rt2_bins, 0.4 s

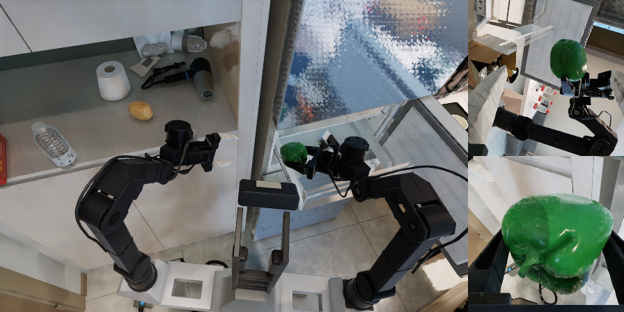R 332 -106 374, 42 88 -24, 86 -47 -22, 76. L 321 88 392, 44 -83 -36, 31 -23 92, 92. Camera -172 42 1098, 56 4 -83, 8 -100 1

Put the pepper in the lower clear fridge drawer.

0 164 75 82 98 144 90 166 154 172 130 205 126 175 23
